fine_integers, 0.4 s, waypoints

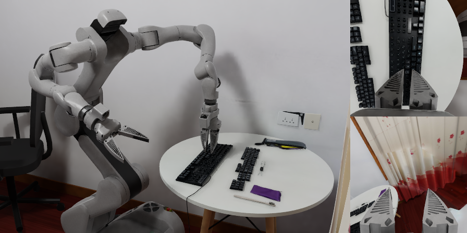R 357 -273 244, 94 -2 -35, -12 -95 -28, 119. L 379 256 44, 0 0 -100, -99 -16 0, 23. Base. Camera 1195 -1260 842, -52 78 -34, 83 56 0
35674,-27328,24420,-24181,3970,-16890,11904,37920,25592,4355,-23887,20350,45,2298,0,0,0

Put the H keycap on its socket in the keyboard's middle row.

35658,-27328,24442,-24161,3967,-16913,11896,51788,32069,5931,-24785,19221,-146,2345,-13,-1,-1
